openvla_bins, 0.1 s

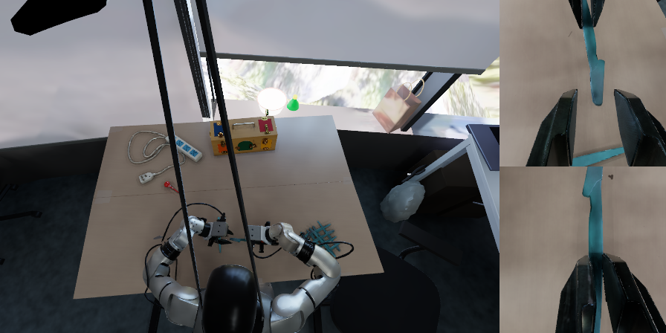R 14 282 927, -57 38 73, 4 -87 49, 9. L -75 273 922, 77 41 50, -13 86 -50, 29. Camera 1021, 1 -47 -88

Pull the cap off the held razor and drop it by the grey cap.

128 128 128 128 128 128 0 129 129 129 128 128 128 88
